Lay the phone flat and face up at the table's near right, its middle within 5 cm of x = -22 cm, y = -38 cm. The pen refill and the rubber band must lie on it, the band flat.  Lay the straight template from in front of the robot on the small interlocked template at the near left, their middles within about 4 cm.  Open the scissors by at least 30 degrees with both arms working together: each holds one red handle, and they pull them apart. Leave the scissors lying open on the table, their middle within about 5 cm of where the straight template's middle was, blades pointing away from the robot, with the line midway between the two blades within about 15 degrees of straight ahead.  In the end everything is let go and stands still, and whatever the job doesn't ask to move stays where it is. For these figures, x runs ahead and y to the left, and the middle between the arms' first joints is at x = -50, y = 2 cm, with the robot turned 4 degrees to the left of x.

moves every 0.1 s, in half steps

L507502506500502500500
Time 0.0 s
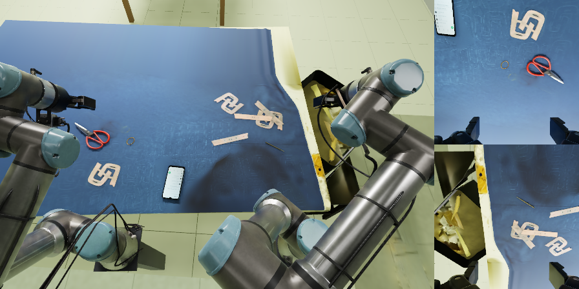C560 R590661377498589546400498499087 L388660377501588547400500502088

L526508526497508503500
L556520553493520504500
L596534587487532509500
L639554618484546512500
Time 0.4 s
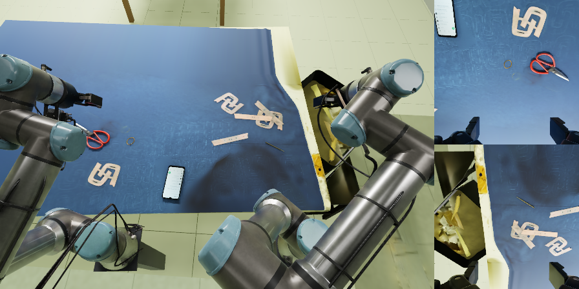C560 R590661377498589546400498499087 L393662382502590544400498508088

L684578644479558515500
L654568616484548512500
L687592624482556514500
L722620625479564515500
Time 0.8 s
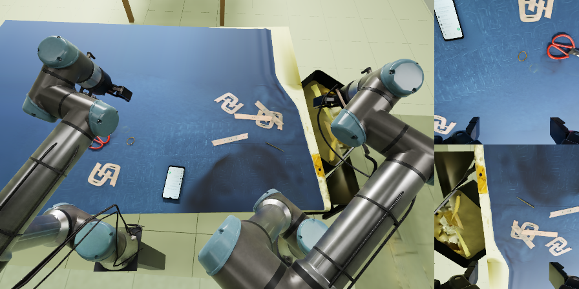C560 R590661377498589546400498499087 L413671398506593536405494530088

L686602598484552512500
L726634599481562515500
L670604569487546511500
L711642568482556514500
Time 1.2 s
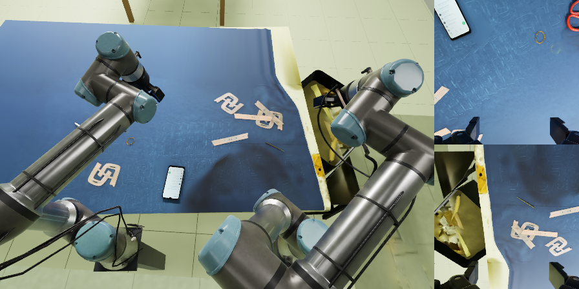C560 R590661377498589546400498499087 L438686410508596527415492552088

L663610548487544511500
L710654545482556514500
L662620531487542511500
L704664522484554512500
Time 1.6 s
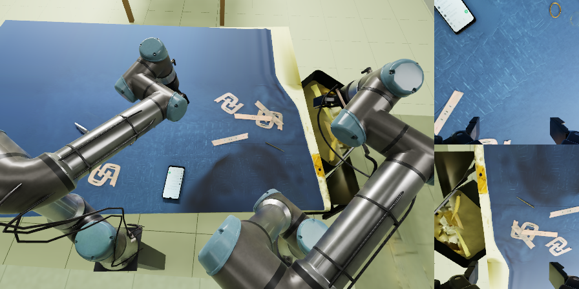C560 R590661377498589546400498499087 L460702416508598519428492569088

L656628513487542509500
L693670501484552512500
L713704483482558514500
L676670481487548511500
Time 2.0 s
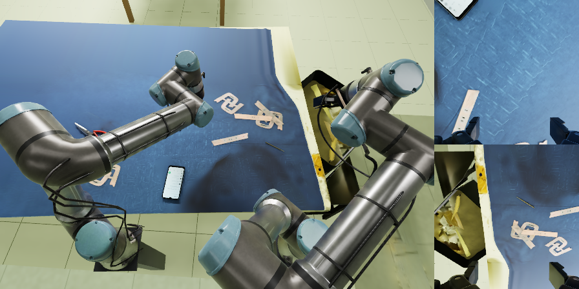C560 R590661377498589546400498499087 L482721416506599511444494583088

L684692467484552512500
L675696454485552510500
L634656459487540509500
L626654452489540509500
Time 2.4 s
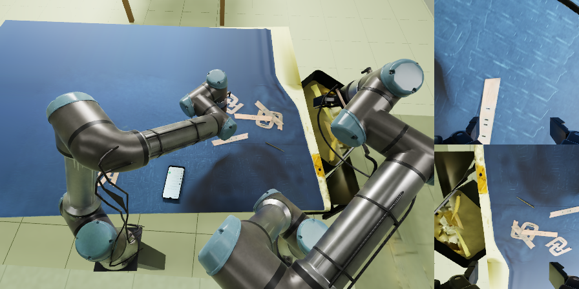C560 R590661377498589546400498499087 L502743412503600504462497593088

L607636453490534507500
L584612459492528506500
L558578471495520505500
L536548481498512501500
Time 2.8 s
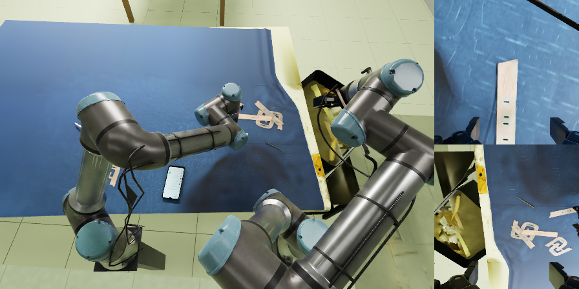C560 R590661377498589546400498499087 L513757407501600500474500596088

L519526491498506501500
L512512495
L507506498
L504502499
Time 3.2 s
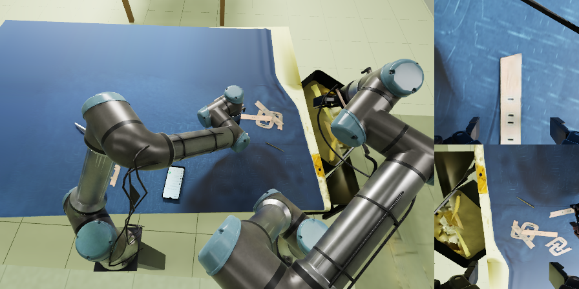C560 R590661377498589546400498499087 L514759407500600500475500597088

L502502499
hold
hold
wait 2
L501506498500500500466
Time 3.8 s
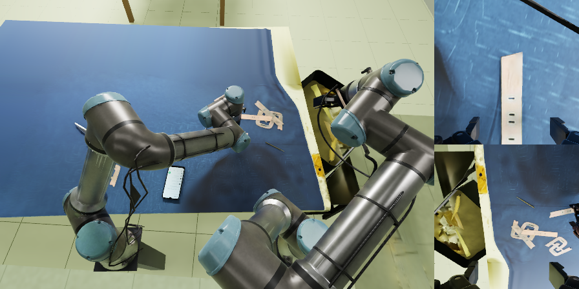C560 R590661377498589546400498499087 L515759406500600499476501597088

L503512497500500500466
L505518497500500500466
L505520495
L503520497500500500476
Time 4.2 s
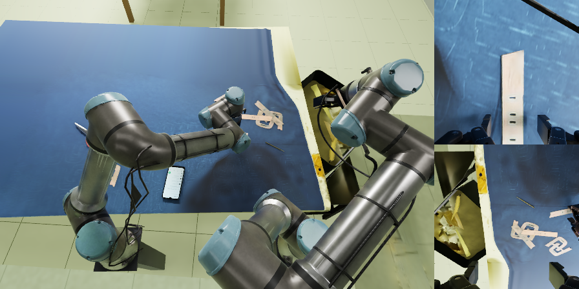C560 R590661377498589546400498499087 L515760406500600500476500597062

L501518496500500500492
L501514498
L501510498
L500508500
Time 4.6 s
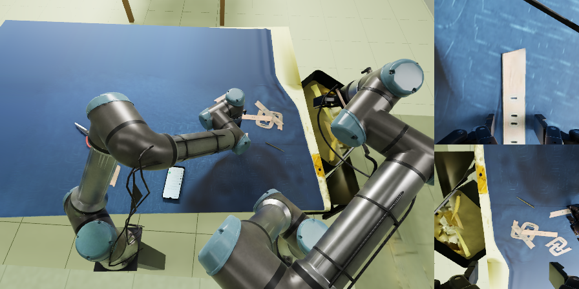C560 R590661377498589546400498499087 L516762406500600500476500597054

L498506499
L498506499
L498506499
L498506499
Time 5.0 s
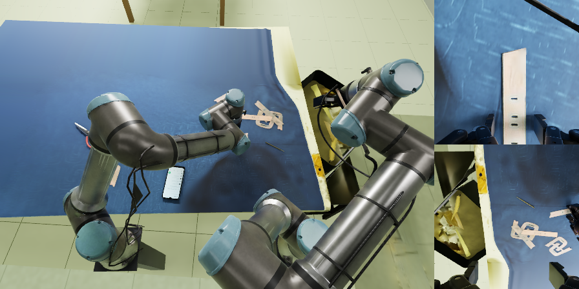C560 R590661377498589546400498499087 L516763406500600500476500597054

L498504499
L498506499
L498506499
L500500500
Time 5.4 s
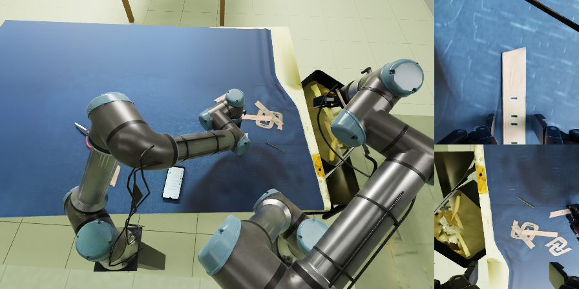C560 R590661377498589546400498499087 L516763406501600500476500597054

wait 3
L498498499
L498496499
L498494499
L498494499
L498494499
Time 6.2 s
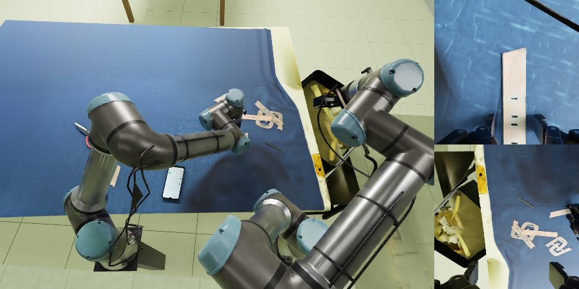C560 R590661377498589546400498499087 L516763406500600499476501597054

L498494499
L500494500
L500494500
hold
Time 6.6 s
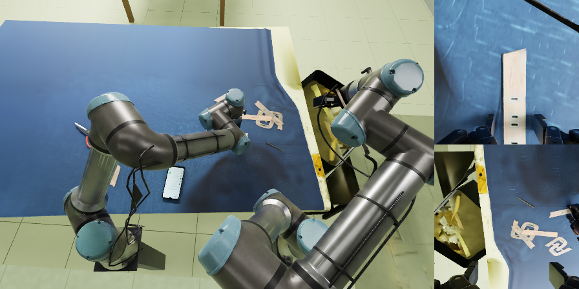C560 R590661377498589546400498499087 L516763406500600499476501597054

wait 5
L500504500
L500504500
hold
hold
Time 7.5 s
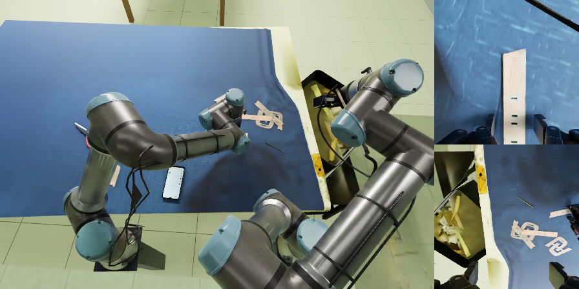C560 R590661377498589546400498499087 L516762406500600500476500597054

L500504500500500500460
L500504500500500500460
L500502500500500500460
hold
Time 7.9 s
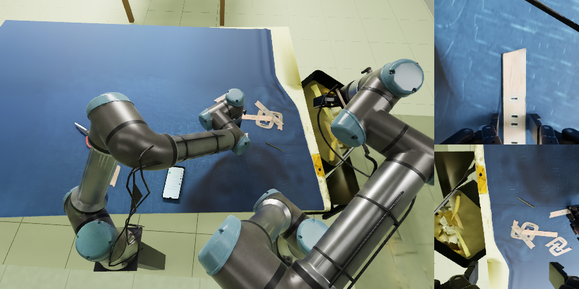C560 R590661377498589546400498499087 L516762406501600500476500597036

L500500500500500500460
L500500500
hold
L502498501
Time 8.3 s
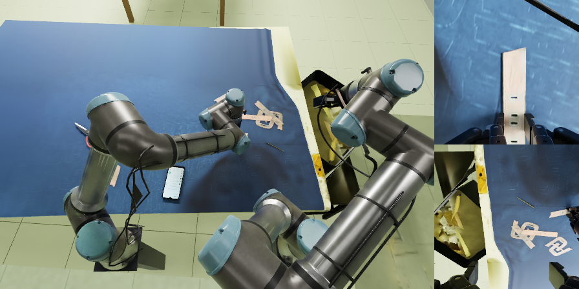C560 R590661377498589546400498499087 L516762406500600500476500597029

L502498501500500500514
L502498501500500500473
L500498500501500498473
L500490500501500498473
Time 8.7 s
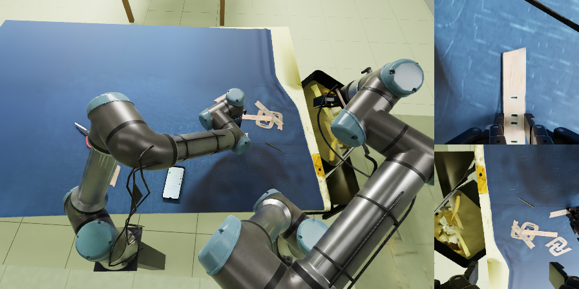C560 R590661377498589546400498499087 L516762406500600500476500597029

L498482499
L498468499
L498454499500500500473
L498452499500500500473
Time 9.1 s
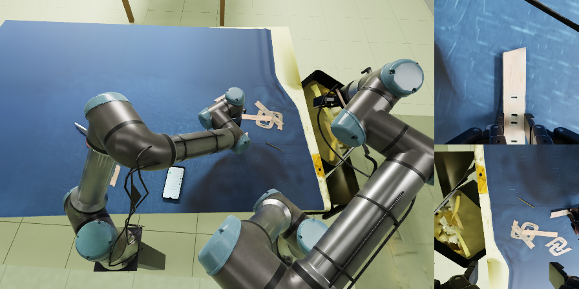C560 R590661377498589546400498499087 L516760406501600500476500597028

L499452502500500500473
L501462502
L501472502
L501482502
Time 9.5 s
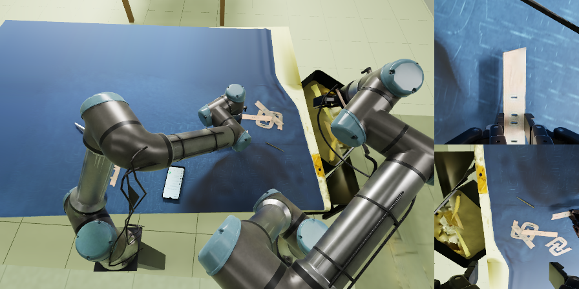C560 R590661377498589546400498499087 L516756406500600500476501597028

L501488502
L501490502
L501492502
L499494502
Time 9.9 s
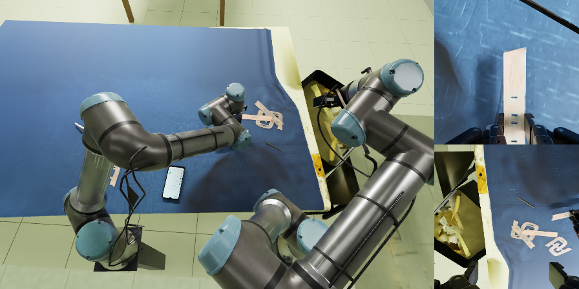C560 R590661377498589546400498499087 L516755406501600500476500597028

hold
hold
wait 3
L482500505500496500490
L432496520500482500490
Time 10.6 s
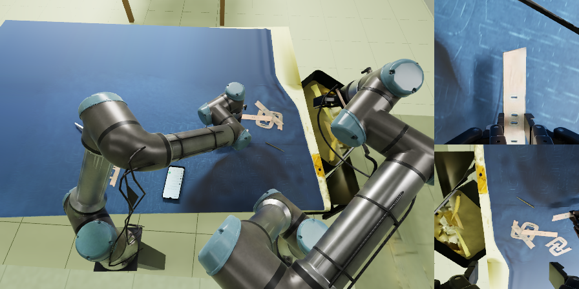C560 R590661377498589546400498499087 L515754406501600500475500597028

L352488537500464500490
L259480550500440500490
L286482543500446500490
L216480534500430500490
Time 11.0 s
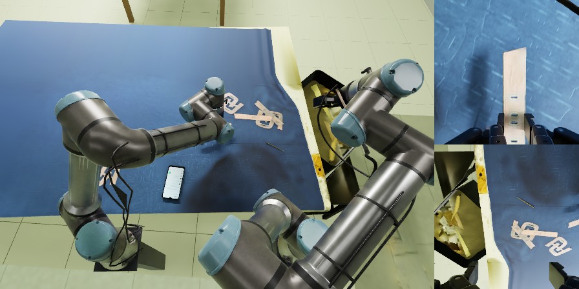C560 R590661377498589546400498499087 L493752412501600500458500591028

L282486519500446500490
L211486501500428500490
L275490494500442500490
L200492465500422500490
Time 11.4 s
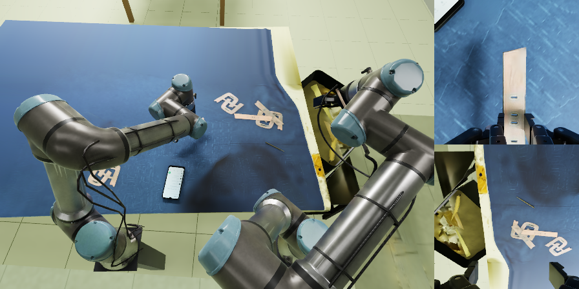C560 R590661377498589546400498499087 L462750414501600500435500576028

L269494466500438500490
L200498428500418500490
L271500435500438500490
L217508391499418502490
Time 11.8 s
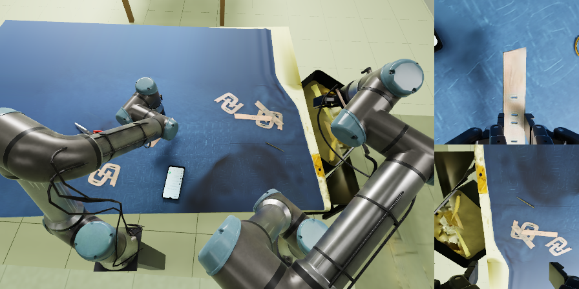C560 R590661377498589546400498499087 L434750409501600501417500557028

L287508408499438502490
L248516362499420502490
L311514388500438500490
L288522346500424500490
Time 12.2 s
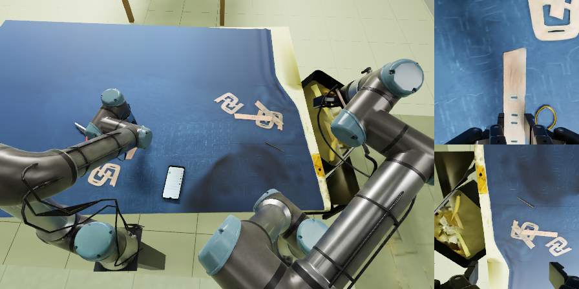C560 R590661377498589546400498499087 L402751394500600501404500526028

L286528315500418500490
L332524344500434500490
L344528331500432500490
L374528344500440500490
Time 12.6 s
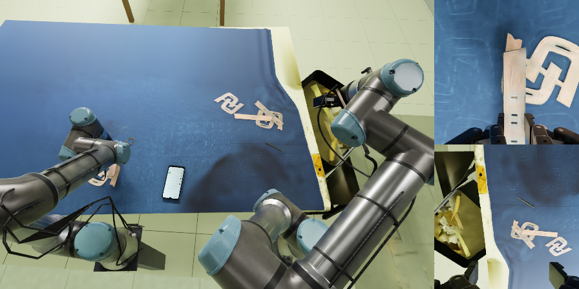C560 R590661377498589546400498499087 L379754375500600501400500497028

L402526368498450499490
L433520406498464499490
L461512441498478499490
L480508469500488500490
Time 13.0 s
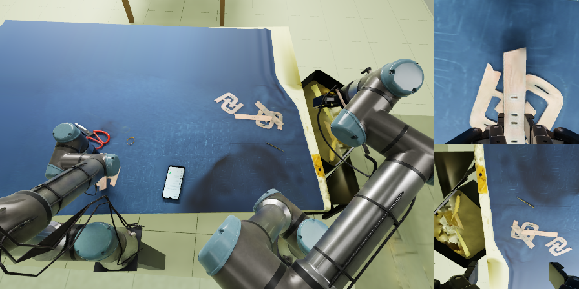C560 R590661377498589546400498499087 L370756362500600501402500481028

L492504485
L496502493
L499502496
hold
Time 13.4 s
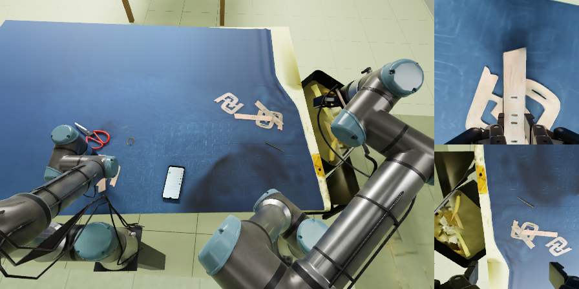C560 R590661377498589546400498499087 L369756361500600501402500478028

hold
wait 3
L499508502
L499516502
L499522502
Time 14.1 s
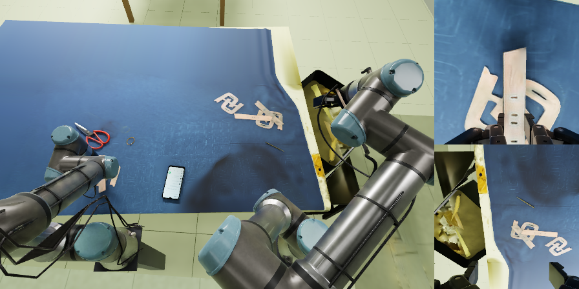C560 R590661377498589546400498499087 L369757361500600501402500478028

L500524500
L500526500
L501520498
L501518498
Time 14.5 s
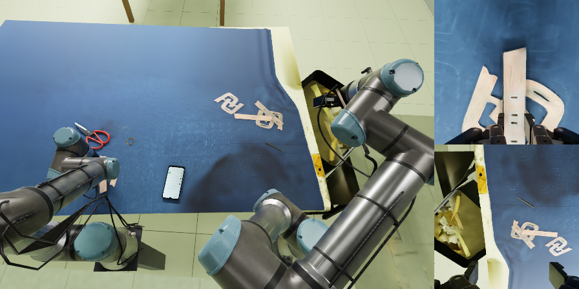C560 R590661377498589546400498499087 L369760361500600501402500478028

L501514498
L500510500500500500529
L500506500500500500529
L500502500500500500529
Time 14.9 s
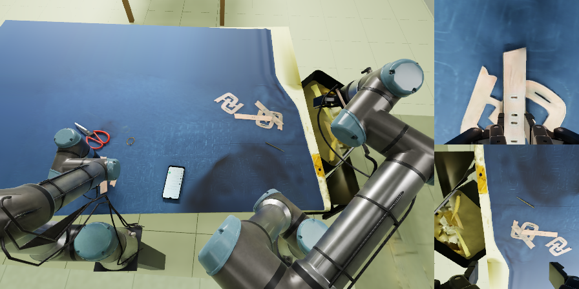C560 R590661377498589546400498499087 L369761361500600501402500478029

L500500500498500499529
L500490500498500499527
L500480500498500499509
L501470502
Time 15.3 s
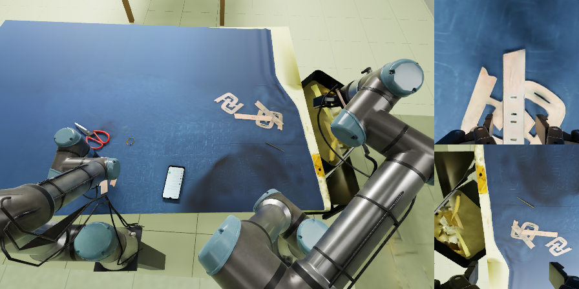C560 R590661377498589546400498499087 L369761360500600500402500478057

L501462502
L501468502
L500476500
L500484500
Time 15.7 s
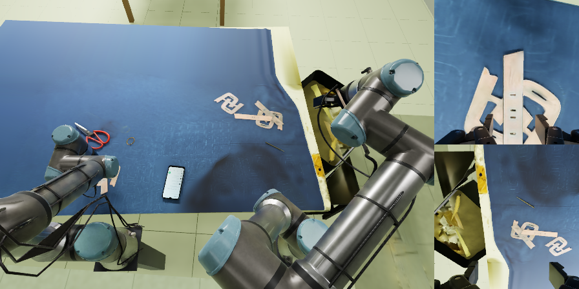C560 R590661377498589546400498499087 L369757360500600500402500478057

L500492500
L501494502
L501496502
hold
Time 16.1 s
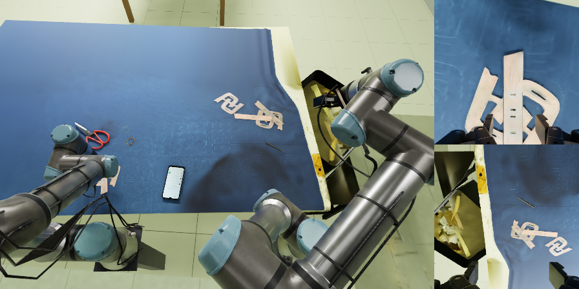C560 R590661377498589546400498499087 L369756360500600500402500478057

hold
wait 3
L509498527500510500500
L535496595500534500500
L576498679500564500500
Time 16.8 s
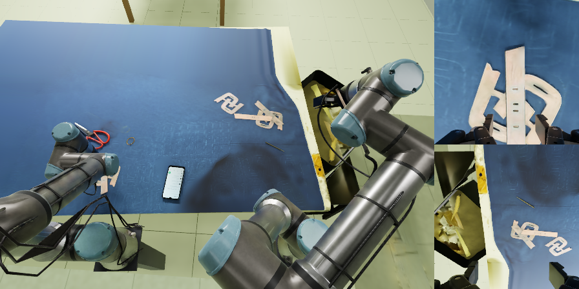C560 R590661377498589546400498499087 L370756365500600500401500483057

L620508750500592500500
L607510715500578500500
L625524718500582500500
L610528677500568500500
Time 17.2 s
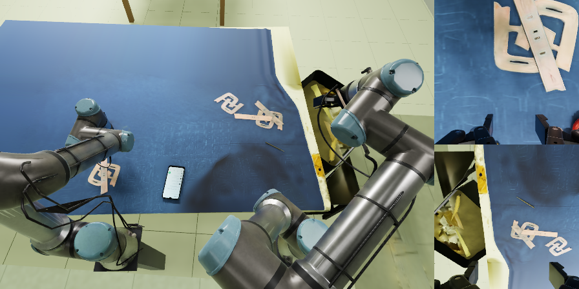C560 R590661377498589546400498499087 L383756392500600500401500517057

L583524625500548500500
L554518580500532500500
L532512542500518500500
L515508519500508500500
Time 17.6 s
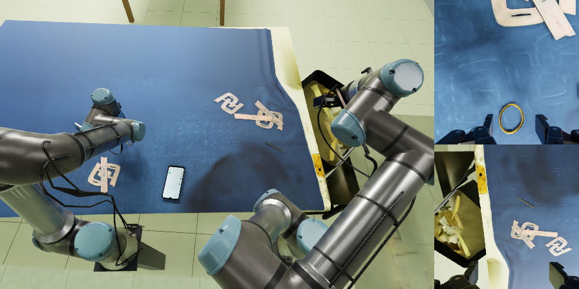C560 R590661377498589546400498499087 L391758404500600501405500532057

L508504508
L503504503
hold
hold
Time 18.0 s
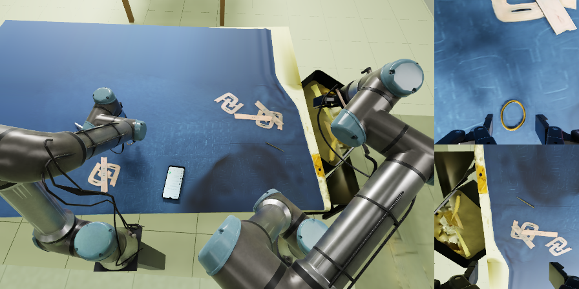C560 R590661377498589546400498499087 L392759405500600501406500533057

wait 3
L499506498
L499512496
L499518496
L499522496
L499520496
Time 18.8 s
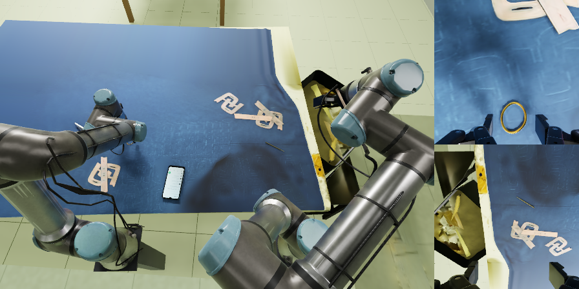C560 R590661377498589546400498499087 L392761404500600501406500533057

L501518498
L501514498
L501510498
L501508498
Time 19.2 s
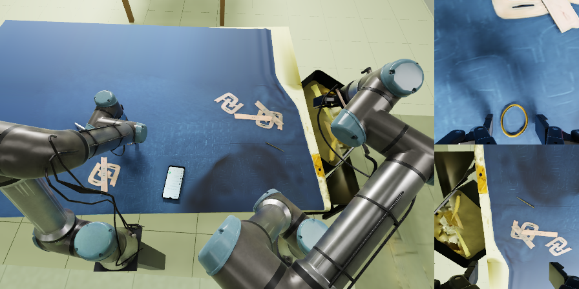C560 R590661377498589546400498499087 L392762404500600501406500533057

L500506500
L500506500
L500506500
L500506500
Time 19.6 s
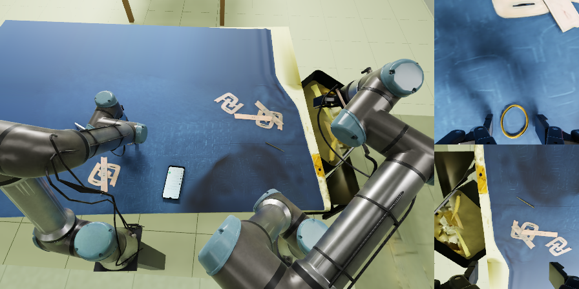C560 R590661377498589546400498499087 L392763404500600501406500533057

L500504500
L501504498
L501504498
L501504498
L500506500
L500504500
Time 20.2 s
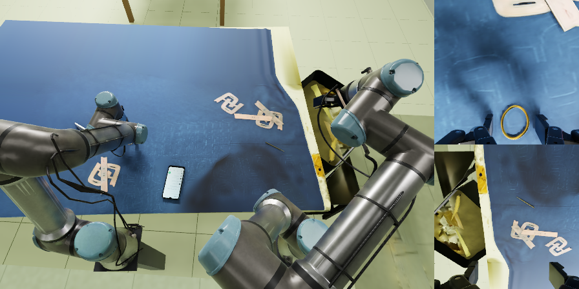C560 R590661377498589546400498499087 L392764404501600501406500533057

L498506499
L499506498
L500500500
hold
L500498500
L500496500
L500496500
L498496499
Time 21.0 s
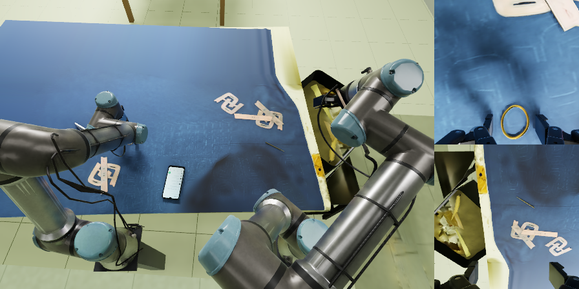C560 R590661377498589546400498499087 L392764404500600501406500533057

L498494499
L498494499
L498494499
L498494499
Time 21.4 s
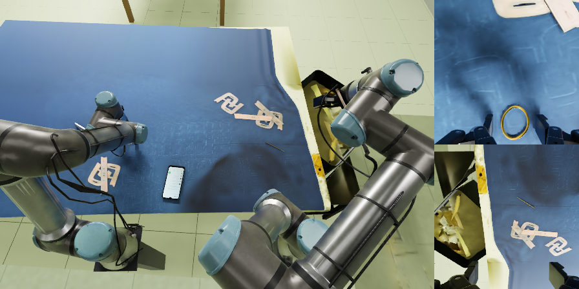C560 R590661377498589546400498499087 L392763404500600500406500533057

L500496500
hold
hold
hold
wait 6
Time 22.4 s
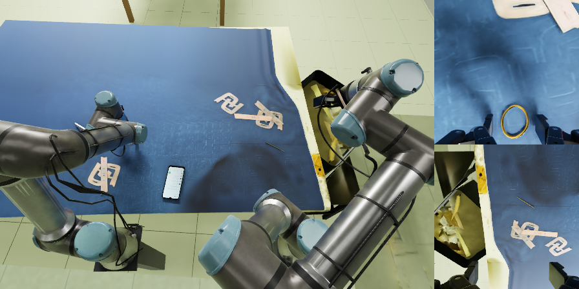C560 R590661377498589546400498499087 L392763404500600501406500533057

L500502500500500500460
L500502500500500500460
L500502500500500500460
hold
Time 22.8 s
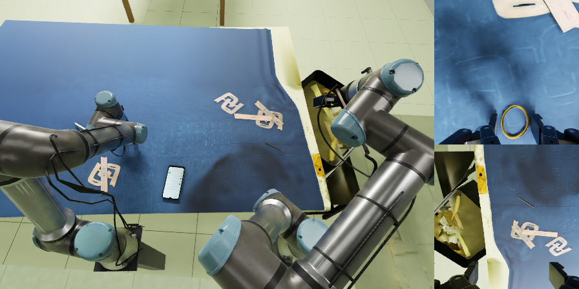C560 R590661377498589546400498499087 L392763404501600501406500533041

L500500500500500500460
L499496498498500499466
L499496498498500499466
L499496498498500499466
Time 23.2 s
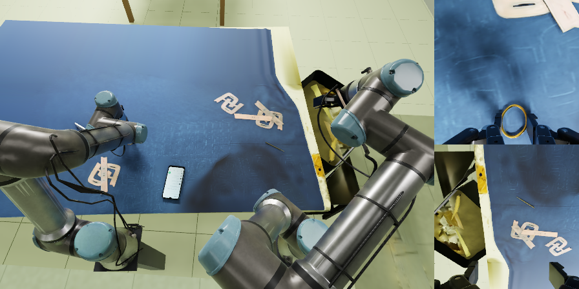C560 R590661377498589546400498499087 L392763404501600501406500533035

L499496498
L500496500
L500496500
L499496502
L499488502
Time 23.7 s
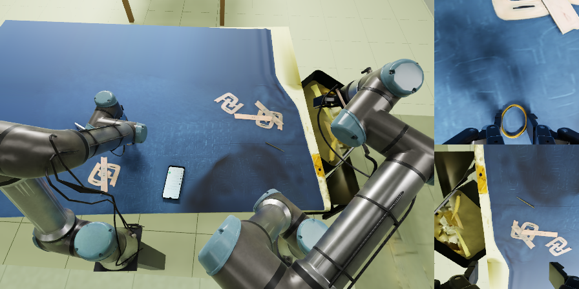C560 R590661377498589546400498499087 L392763404501600500406501533035

L501480502
L501466502
L501456502
L502454501
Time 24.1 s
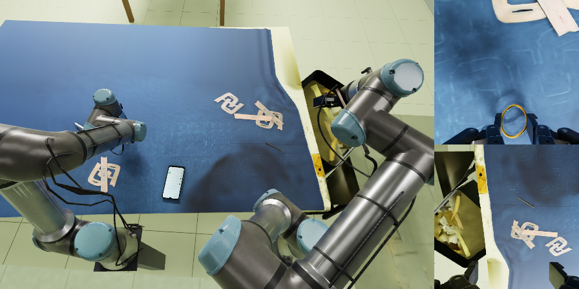C560 R590661377498589546400498499087 L392760404501600500406501533035

L502456501
L500468500
L502478501
L501488502
